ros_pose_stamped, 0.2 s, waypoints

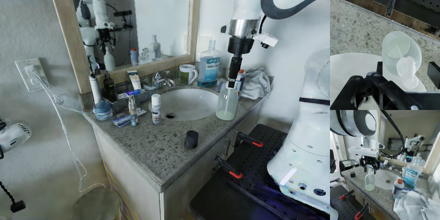R 281 -73 152, 0 -1 -100, -33 94 -1, 69. Camera 49 535 379, 61 -61 -50, -71 -70 -1
pose: {position: {x: 0.2811, y: -0.0726, z: 0.1524}, orientation: {x: 0.169, y: -0.986, z: 0.003, w: 0.002}}
gripper: {position: 0.0687}

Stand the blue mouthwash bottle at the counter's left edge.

pose: {position: {x: 0.2810, y: -0.0717, z: 0.1978}, orientation: {x: 0.168, y: -0.986, z: -0.001, w: 0.002}}
gripper: {position: 0.0681}
